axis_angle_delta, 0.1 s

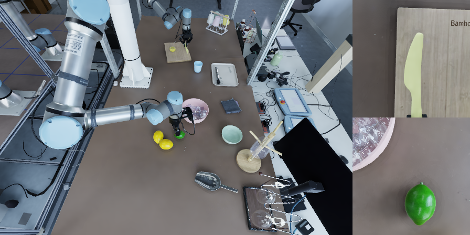R 379 -593 101, 0 -1 -100, 32 -95 0, 76. L 413 428 69, 0 1 -100, -97 -23 0, 17. Camera 421 -1127 1002, -4 57 -82, 100 7 0

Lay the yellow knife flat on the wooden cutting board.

right position: 0.0 0.0 0.0; rotation: -0.71 0.41 -0.57 0.1; gripper: 7.6
left position: -3.2 3.8 -1.9; rotation: -0.31 0.02 -0.95 1.6; gripper: 0.0
